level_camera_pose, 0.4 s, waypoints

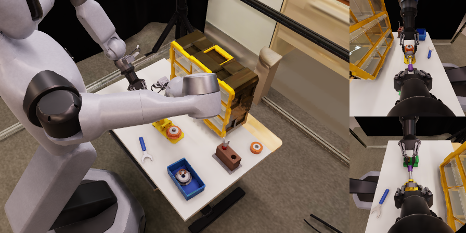R -71 1069 869, -29 90 32, 74 0 67, 54. L -134 1067 937, 48 70 -53, -74 0 -67, 22. Camera 1128, 0 78 63, 100 0 0
R482767467471590532574500567054 L466767484548570447426500433022

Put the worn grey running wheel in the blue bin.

R482754467471591531574500568013 L466767484547571448426500433000
